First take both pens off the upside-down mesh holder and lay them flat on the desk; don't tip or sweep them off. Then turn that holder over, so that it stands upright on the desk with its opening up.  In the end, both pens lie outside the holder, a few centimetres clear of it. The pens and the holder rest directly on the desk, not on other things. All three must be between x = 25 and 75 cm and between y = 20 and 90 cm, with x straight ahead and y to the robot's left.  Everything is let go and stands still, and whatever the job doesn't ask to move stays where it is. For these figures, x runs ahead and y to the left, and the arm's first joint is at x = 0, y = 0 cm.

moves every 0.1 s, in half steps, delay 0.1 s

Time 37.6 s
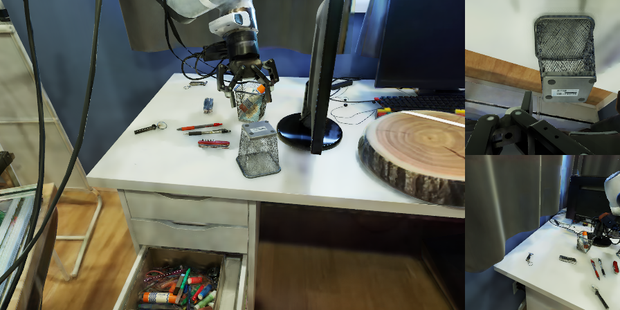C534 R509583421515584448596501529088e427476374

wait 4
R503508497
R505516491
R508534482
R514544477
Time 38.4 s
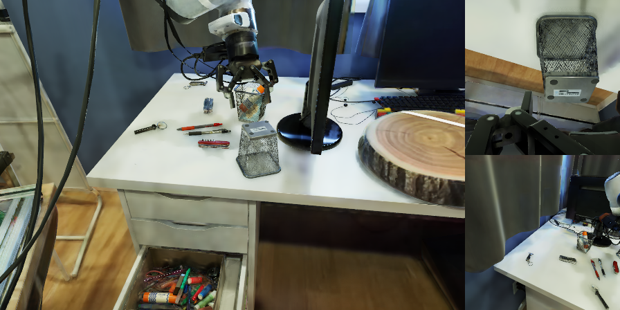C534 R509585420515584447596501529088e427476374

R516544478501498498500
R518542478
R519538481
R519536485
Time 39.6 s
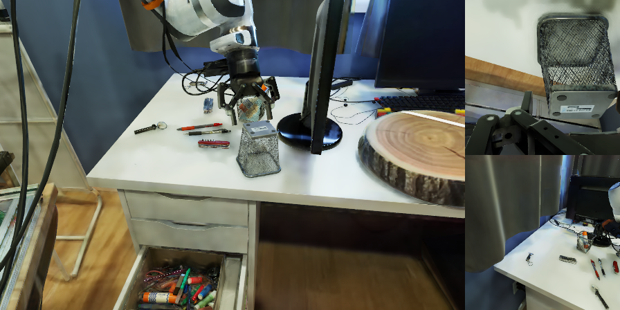C534 R510592415516584449595501530088e427476374

R518534485
R518534485
R518534485
R518534485
R518534485499496497460
R516534484498496499460
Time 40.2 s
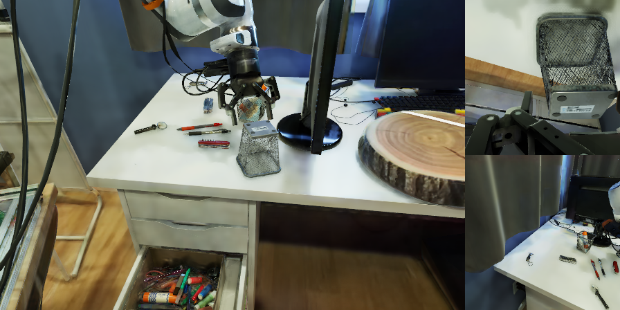C534 R510592416516584449595500530086e427476374

R516536482498498499460
R513540479496498499460
R507544477496498501460
R507544479496498501460
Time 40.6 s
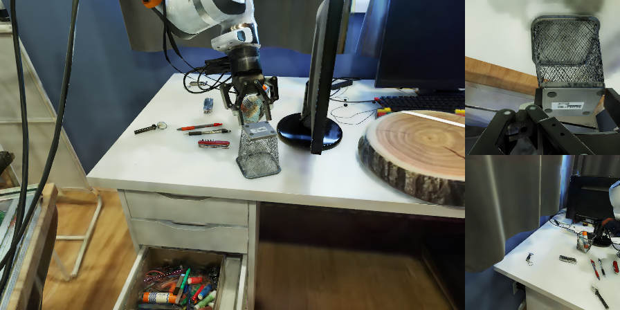C534 R511591416517585450595499531067e427475374

R507544479496498501460
R507544479
R507544479
R507544479
R507544479
R507544479
R507544479
R507544479
R507544479
R507544479
R507544479
R507544479
R507544479
R507534479
R505522478
R492502479505498504490
R479480481515498507490
R456462481530498512490
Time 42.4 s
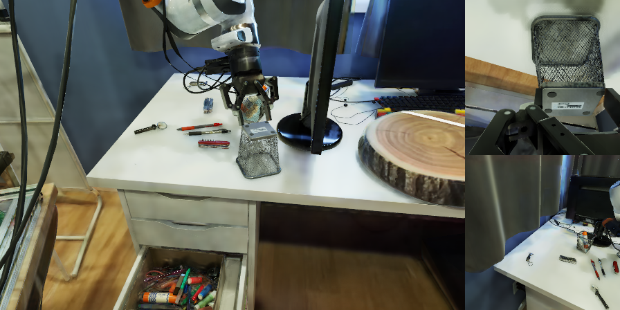C534 R511591415517585451595499531067e426472372

R432446489543500516490
R414438493553500519460
R404438492556500520460
R403452489556500520460
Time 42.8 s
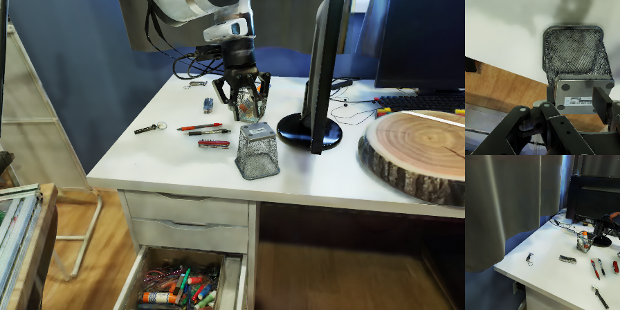C534 R504586416512594467595499532042e424461365

R500500500500500500461
R500500500500500500470
R520510509493500496480
R522514509493500496489
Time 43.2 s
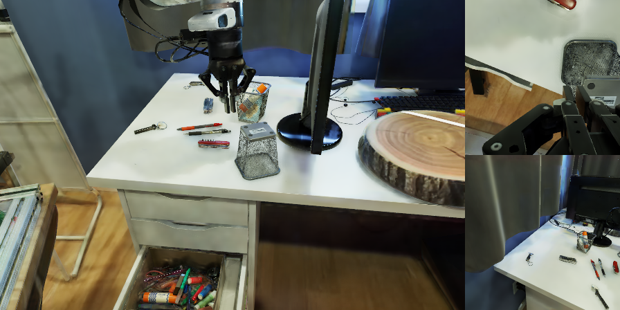C534 R495582415506598480595501533001e422451357

R525510508493502496500
R527506509496502494500
R529504509496502494500
R527504509496502494500
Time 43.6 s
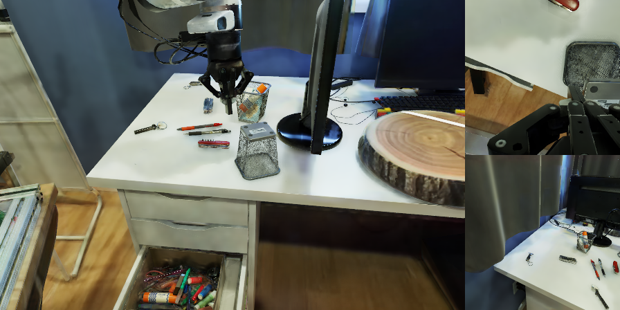C534 R495582415506598479594501533000e422451358

R525504506495502496500
R520504502495502496500
R515502501
R509500499
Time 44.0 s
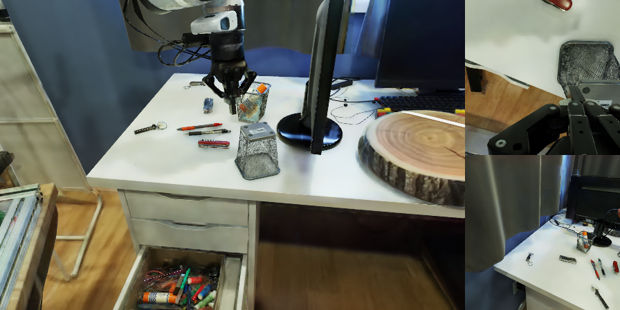C534 R498583416508597477594500533000e423453359

hold
R499496497
R496496499
R496496499
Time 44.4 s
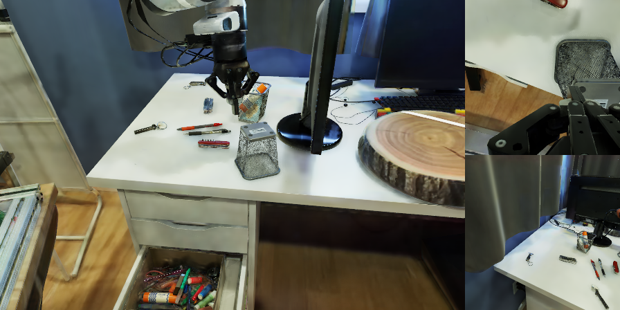C534 R499583416508597477595500532000e423454360

R496496499
R500498500498500499540
R504500501496500499540
R515504505489498496540
R525510508482498492540
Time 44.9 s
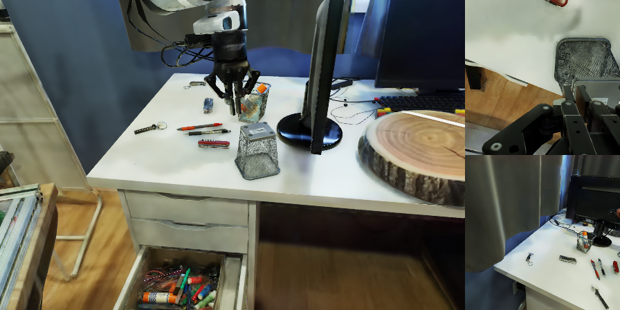C534 R499583416509596475595500533020e424455361

R536518512476496490540
R543524516473496487540
R544526521471496486540
R541526522473496487540
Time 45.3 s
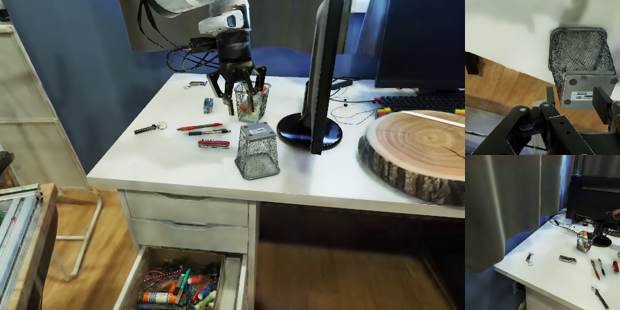C534 R504584416513592464594500534055e424460365

R535522522477496488533
R531520521480496489524
R528516517484496491515
R526514517485496493506
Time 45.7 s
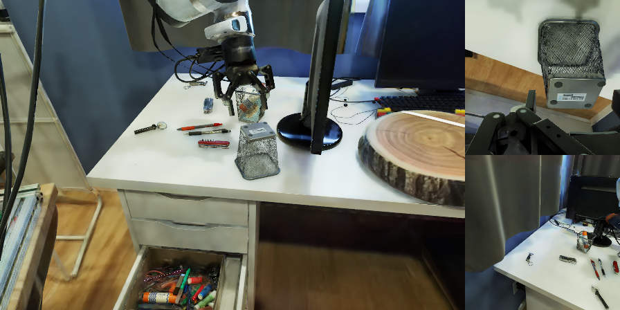C534 R508586417517587454594500535088e425468370

R524512516485496493500
R520512515487496494500
R518512516487496494500
R512512514491496495500
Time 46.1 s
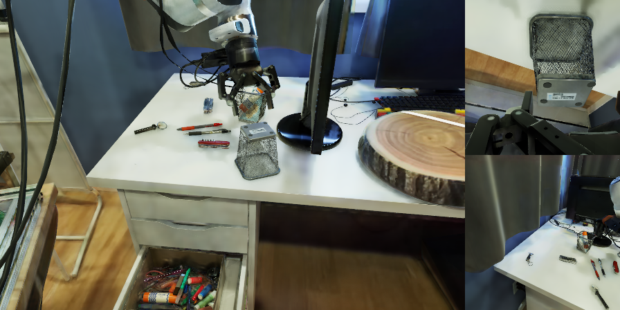C534 R511587418520584449594500535087e426473373

R508510513495496496500
R505508510
R501506509
R499504508
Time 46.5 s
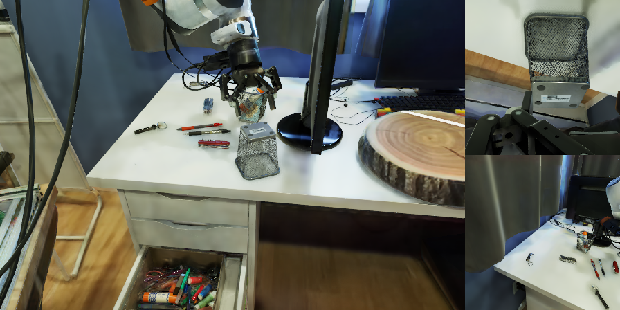C534 R512587418521583448593499536087e426476374

R498504508
R498504506
R497504503
R499504502
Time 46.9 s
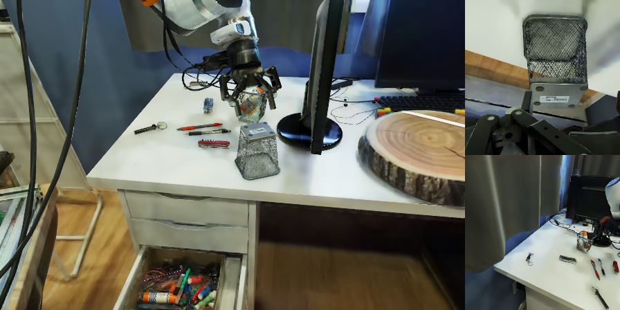C534 R512588419522582447593499537087e426477375

hold
hold
hold
hold
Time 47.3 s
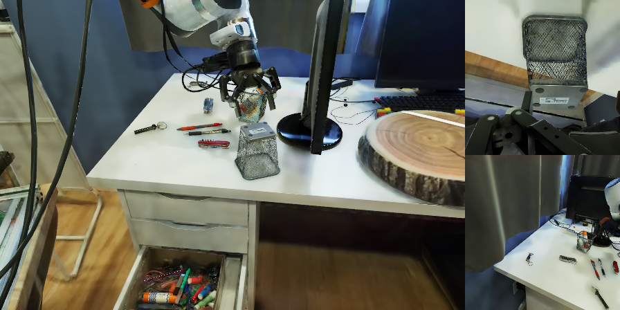C534 R512588419523582447593498537087e426477375

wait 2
R494502498501502503500
R492502498501504503500
R487502494501508504500
R482504490501512504500
R485502493501512504500
R489506494501512503500
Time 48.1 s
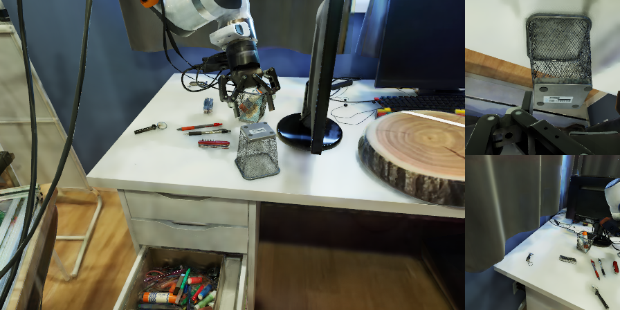C534 R511588418520582446594500535087e426477375

R492508493501510503500
R496514492502510501500
R499518491502508501500
R499522489502506501500
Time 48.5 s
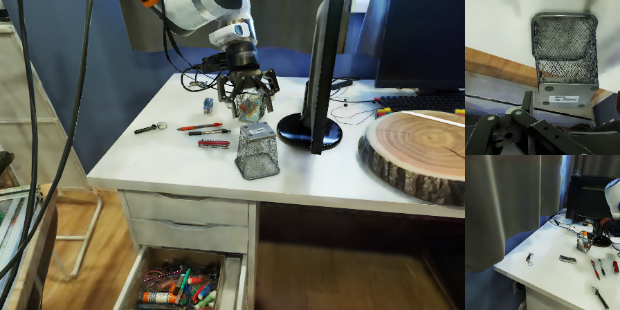C534 R510589417518581445595501533087e426478375

R501522490502506501500
R501524490504506499500
R501524490504506499500
R502522492504504499500
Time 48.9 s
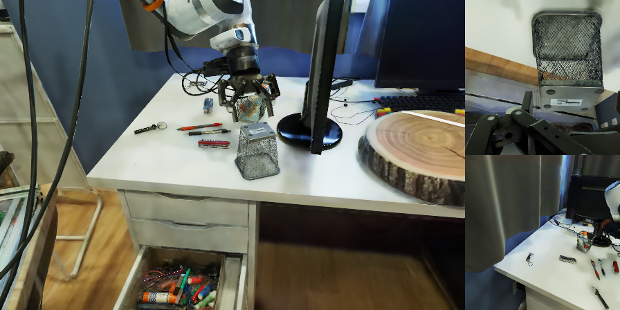C534 R510591415517581443595502532087e427479375

R502522492506504500500
R502524492506504500500
R502524492506504500500
R502526492507502498500
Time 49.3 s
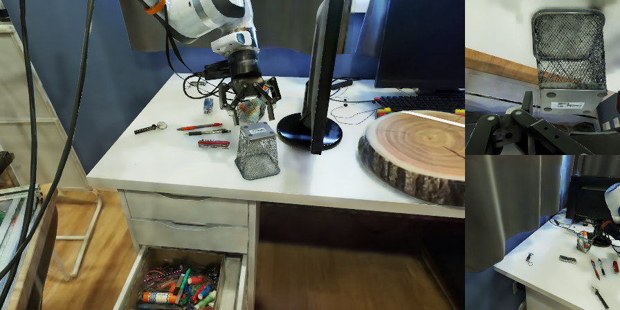C534 R511592414517580443595502531087e427480375

R501526492507502498500
R501524492507502498500
R499522491506504500500
R501520492506504500500
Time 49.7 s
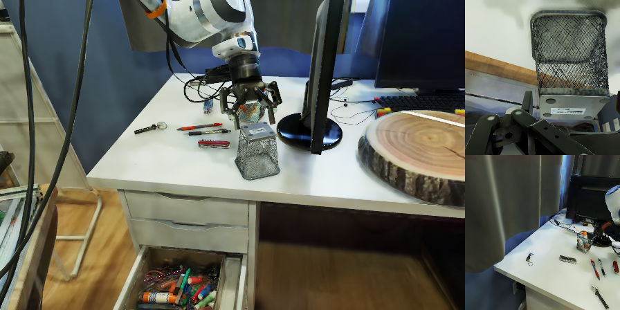C534 R511594413517580443595502532087e427480376

R500518494507504498500
R499516496507504498500
R499514497507502498500
R499512497506502500500
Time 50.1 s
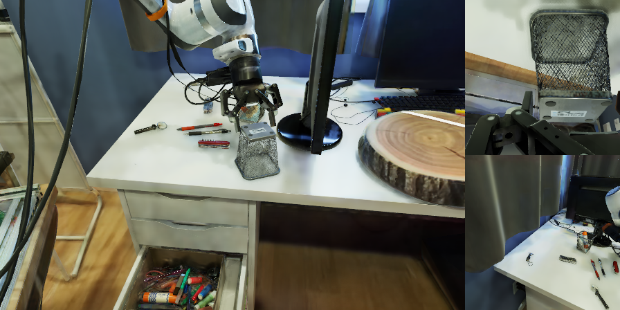C534 R512595412517580443595502531087e428481376

R499510497506502500460
R497510497506502500460
R497508497506504500460
R494504498504502499460
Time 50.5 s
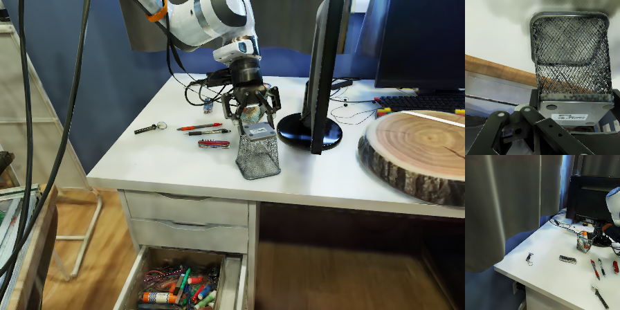C534 R512596412517581444595501531072e428480375

R494502498504502499460
R494504500504502501460
R494504500502502501460
R496504501
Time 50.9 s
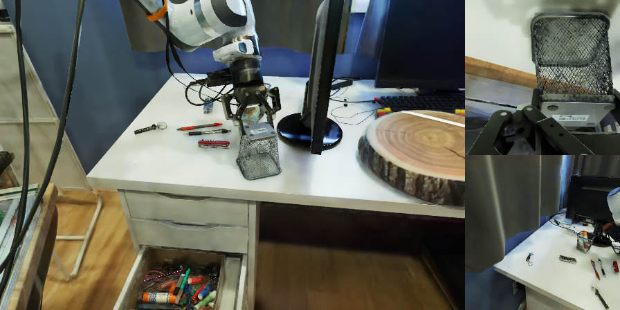C534 R512596412517582445595500530072e428479375

R496504501
R495504503
R496504501
R496504501
R496504501
R496504501
R496504501
R496504501
R496504501
R496504501
R496504501
R496492501
R494482500501500503490
R481460500511500506490
R470438501518498508490
R451420501532498511490
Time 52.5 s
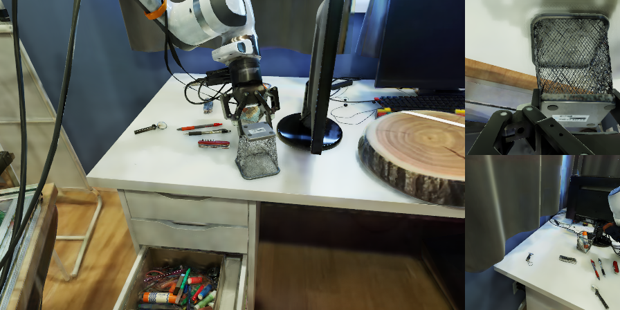C534 R510596413516584448596500529072e427475373

R434408497541496515490
R418408492548494520490
R409414487550492520490
R406432484552492521490
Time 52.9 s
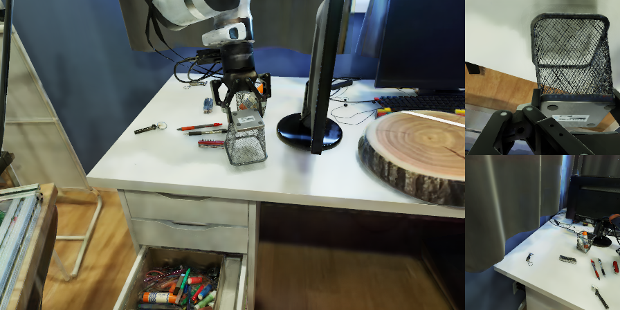C534 R502587416510595469596499528072e424460364

R408450480552492521490
R412464480553492519490
R418472482553492519490
R421478483553490517490
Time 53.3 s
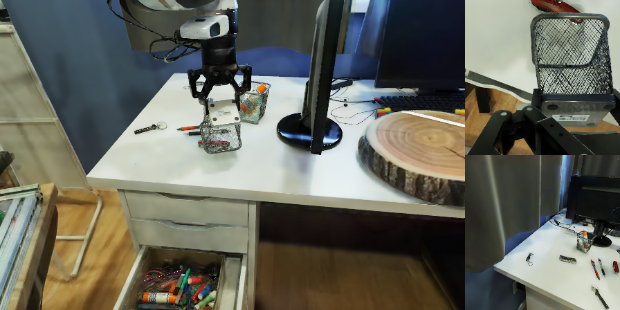C534 R488583416500600497596501528072e422446351

R425482486554490515490
R427486487554490515490
R430488490552490515490
R432492495553490513490
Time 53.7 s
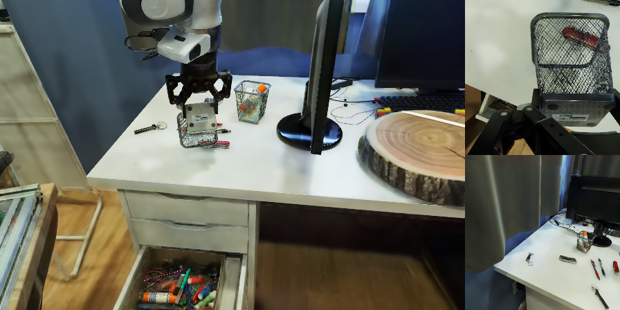C534 R474584415490596525596503529072e423440342

R435494500553490513490
R435498506555490512490
R437502511557490512490
R446508518559490513490
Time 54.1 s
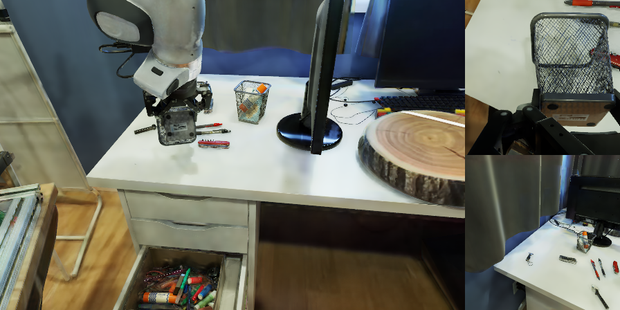C534 R462588412483586547596503529072e425439338

R458514526563490514490
R483532532565492515490
R502548534565494515490
R519540533549496510490
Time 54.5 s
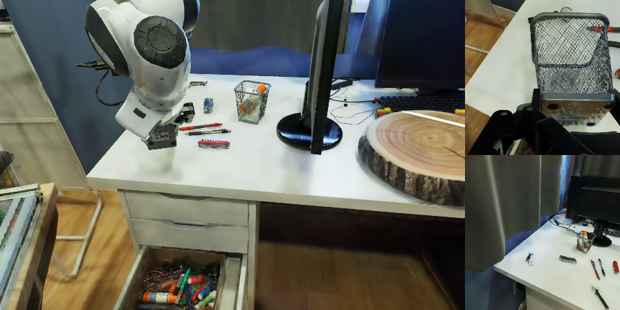C534 R452592411474569568595504532072e432442337

R529542533544498508490
R536538539539498504490
R534532543539498502490
R536524539532498500490
